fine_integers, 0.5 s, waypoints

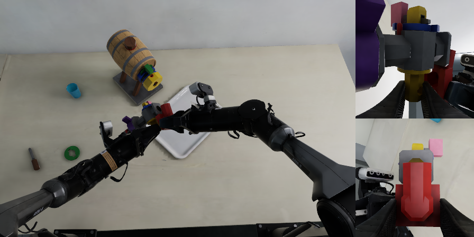R 295 13 236, 18 87 -45, 37 -49 -79, 46. L 282 54 215, 62 -76 -17, -3 -25 97, 20. Camera 2 -4 857, 44 -1 -90, -3 -100 0
29533,1254,23632,-20462,-2850,-4274,4573,28175,5422,21450,17318,4460,6287,1962

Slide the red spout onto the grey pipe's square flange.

30381,1677,23906,-20416,-2857,-4331,3342,28198,5451,21440,17323,4468,6280,776
